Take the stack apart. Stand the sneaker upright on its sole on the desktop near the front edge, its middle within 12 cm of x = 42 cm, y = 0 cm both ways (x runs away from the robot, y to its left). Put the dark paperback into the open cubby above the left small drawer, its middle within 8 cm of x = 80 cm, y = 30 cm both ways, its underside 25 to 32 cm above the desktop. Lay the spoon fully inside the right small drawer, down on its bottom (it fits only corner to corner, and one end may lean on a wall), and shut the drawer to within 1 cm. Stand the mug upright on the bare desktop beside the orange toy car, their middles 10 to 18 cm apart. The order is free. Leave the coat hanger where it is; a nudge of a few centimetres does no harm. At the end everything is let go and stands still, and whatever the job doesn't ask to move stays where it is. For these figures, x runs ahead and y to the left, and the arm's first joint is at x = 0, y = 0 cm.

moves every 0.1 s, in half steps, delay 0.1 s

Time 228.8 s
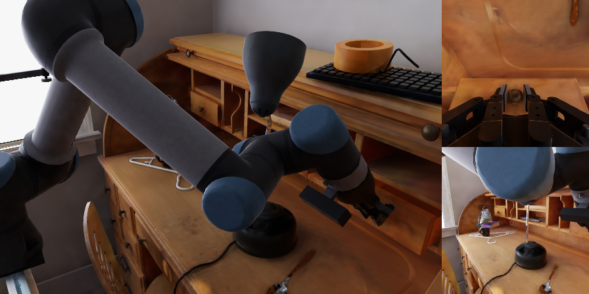C524 R575602405554577533448500585022

R455498473
R455498473
R455498473
R457498475
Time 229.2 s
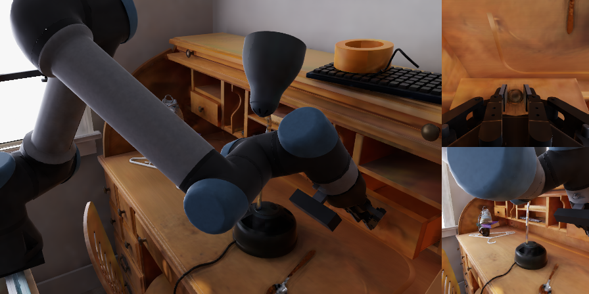C524 R570602402554577533448500585022

R457498475
R457498475
R457498473
R457498473
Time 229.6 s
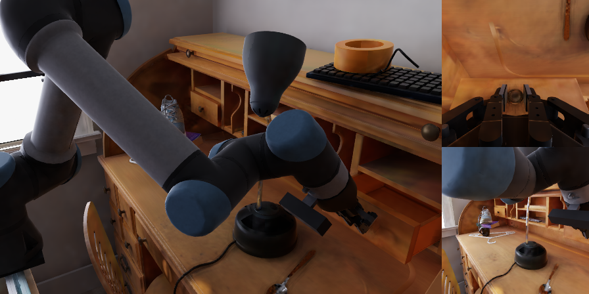C524 R566602399554577533448500585022

R457498475
R459498476
R461498476
R466498480
